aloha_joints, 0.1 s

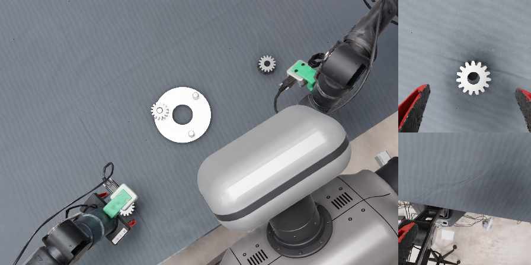R joints 32 126 -19 -6 -89 98, 181 -223 164, -10 5 -99, 15 -99 -6, 98. L joints -11 107 -35 31 61 1, 245 255 67, 8 -34 -94, -98 -22 -1, 77. Camera 146 103 1208, 13 -8 -99, -55 -83 0
[-0.193, 1.873, -0.604, 0.546, 1.060, 0.025, 0.79, 0.563, 2.193, -0.338, -0.109, -1.556, 1.711, 1.00]

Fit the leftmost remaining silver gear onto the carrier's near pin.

[-0.078, 1.956, -0.715, 0.623, 1.019, 0.097, 0.79, 0.563, 2.193, -0.338, -0.109, -1.556, 1.711, 1.00]
